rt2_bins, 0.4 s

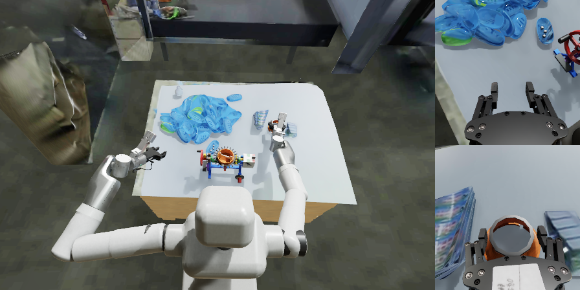R 753 -341 66, 88 -21 -43, -23 -97 0, 69. L 437 317 236, 66 -38 -64, -50 -87 0, 40. Camera -122 19 1243, 51 1 -86, 3 -100 1

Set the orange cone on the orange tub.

0 130 128 128 128 128 128 79 128 128 128 128 128 128 109
